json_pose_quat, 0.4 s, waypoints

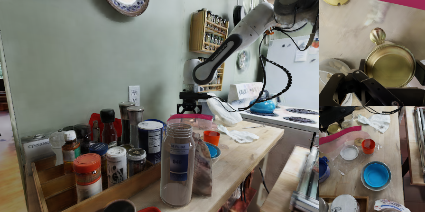R 591 59 53, 0 -1 -100, 75 66 -1, 73. Camera 64 763 315, 73 -65 -20, -67 -75 2
{"arm": {"position": [0.591, 0.059, 0.053], "rotation": [0.001, 0.415, 0.910, -0.003], "gripper": 0.073}}

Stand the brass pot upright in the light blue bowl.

{"arm": {"position": [0.591, 0.059, 0.133], "rotation": [0.000, 0.416, 0.909, -0.002], "gripper": 0.034}}
